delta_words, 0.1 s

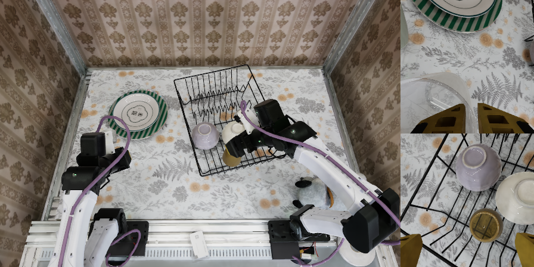R 122 787 420, -51 78 35, 73 19 65, 80. L -254 810 371, 16 78 60, 93 -32 16, 6. Camera 992, 0 87 49, 100 0 0

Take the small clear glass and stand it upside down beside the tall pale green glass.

R right 10 down 21 away 1 tipnear 11 cw 8 tipright 16 close 1 L left 52 down 26 tipnear 6 cw 6 tipleft 20 close 6
